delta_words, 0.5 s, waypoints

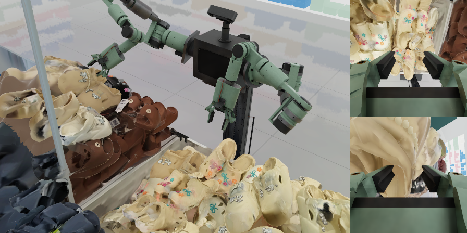R -420 928 1774, -76 62 17, -46 -71 53, 54. L 175 947 1327, -20 98 -7, -82 -13 56, 55. Camera 2248, 0 56 83, 100 0 0

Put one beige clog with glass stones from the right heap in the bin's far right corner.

R left 2 down 2 away 1 tipaway 0 close 40 L down 2 away 1 tipaway 0 open 1
